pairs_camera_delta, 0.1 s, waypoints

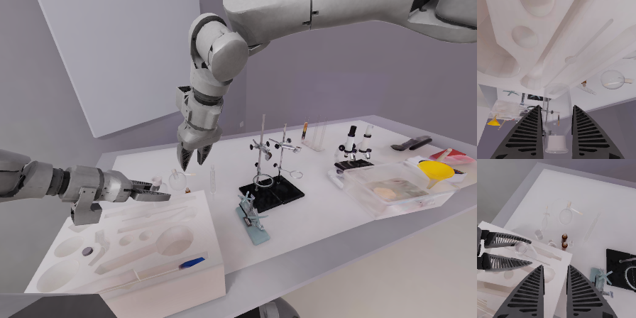R -136 12 563, -30 57 76, 77 -32 55, 44. L -247 105 609, 54 22 81, -74 -33 59, 58. Base. Camera 636, 0 -87 -50

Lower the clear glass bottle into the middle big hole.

R: position x=+43 y=-10 z=+7 rotation rx=-0.3 ry=+1.2 rz=+0.4 grip=+2 | L: position x=-36 y=+10 z=-18 rotation rx=+0.0 ry=-3.0 rz=-1.6 grip=-6 | base forward=-1 left=+0 turn_left=+0.0
